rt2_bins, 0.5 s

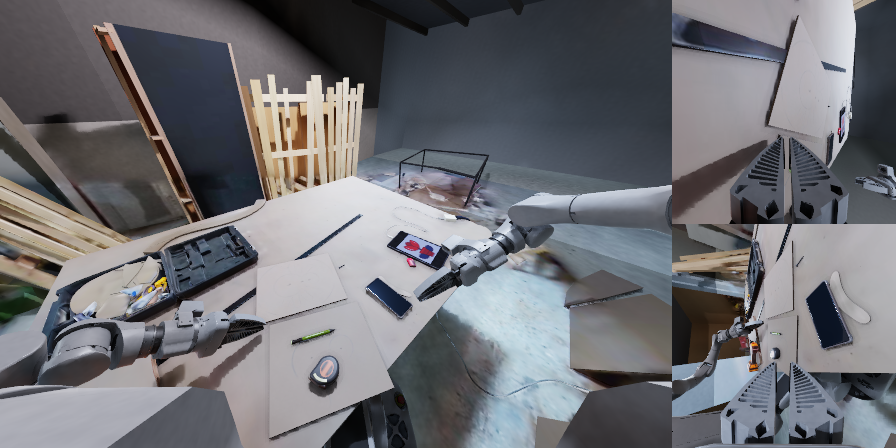R 227 -213 146, -25 83 -50, 14 -48 -86, 23. L 199 263 44, 48 -59 -65, 40 -51 76, 9. Base. Camera -114 28 612, 84 0 -55, 0 -100 -1

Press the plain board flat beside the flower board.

0 128 128 128 128 128 128 205 125 128 121 129 131 128 235 128 128 128
